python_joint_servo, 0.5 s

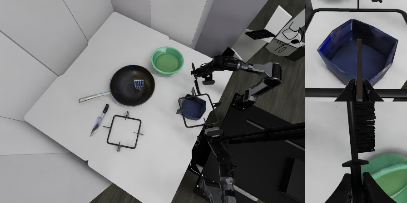R joints 11 92 -79 -7 62 -116, 367 -243 208, 30 -4 -95, 73 66 21, 11. L joints -71 63 -34 60 21 -69, 178 34 216, 52 -62 -58, -76 -65 1, 4. Camera 375 299 1095, 16 -26 -95, -86 -51 0
right.servo_j([0.187, 1.607, -1.377, -0.128, 1.090, -2.019])
right.gripper.move(0.011)
left.servo_j([-1.235, 1.093, -0.602, 1.045, 0.372, -1.200])
left.gripper.move(0.004)

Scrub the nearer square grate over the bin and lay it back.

right.servo_j([0.176, 1.588, -1.370, -0.113, 1.093, -2.022])
right.gripper.move(0.000)
left.servo_j([-1.231, 1.093, -0.600, 1.051, 0.377, -1.201])
left.gripper.move(0.000)
